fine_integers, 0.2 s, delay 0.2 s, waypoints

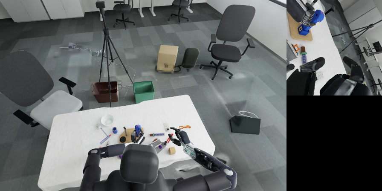R 361 -248 235, 72 61 -33, 57 -25 78, 40, tips 17 11 127, 21 79 147, 6 38 86, -11 34 83, -29 33 81. L 441 -11 123, 100 7 0, 7 -100 -3, 26, tips -34 11 128, -33 69 145, -11 34 84, 6 36 82, 22 39 80. Camera -67 -34 1186, 63 -3 -78, -5 -100 0
36080,-24789,23539,16343,18147,17190,3950,1704,1093,12705,2112,7902,14728,583,3839,8628,-1130,3433,8281,-2859,3268,8083,44142,-1104,12311,-21702,-369,-21740,2553,-3446,1068,12847,-3322,6878,14453,-1150,3440,8439,608,3619,8227,2195,3854,7958

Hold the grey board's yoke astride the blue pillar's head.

35581,-24765,20539,17679,22646,13962,3823,1701,1204,12712,2109,7797,14720,583,3839,8627,-1130,3433,8281,-2859,3268,8083,42144,-1007,13311,-21661,-345,-21692,4476,-3458,615,12836,-3427,7245,14487,-1150,3440,8439,608,3619,8227,2195,3854,7958
